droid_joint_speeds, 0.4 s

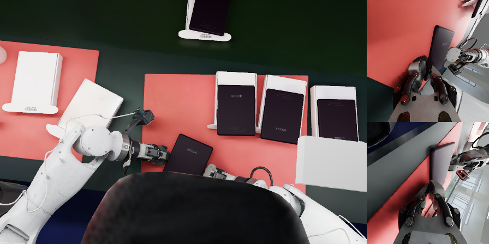R joints -80 -29 29 -115 -158 -11 -11, 218 -66 11, 23 75 -62, 18 59 79, 0. L joints 88 -62 -64 -99 12 7 -63, 256 62 10, 0 -76 -65, 0 -65 76, 0. Camera 184 0 1004, 18 2 -98, 12 -99 0

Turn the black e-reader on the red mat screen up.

[0.02, 0.04, 0.03, -0.14, 0.06, -0.12, 0.01, 0.88, 0.00, 0.00, 0.00, 0.00, 0.00, 0.00, 0.00, 1.00]
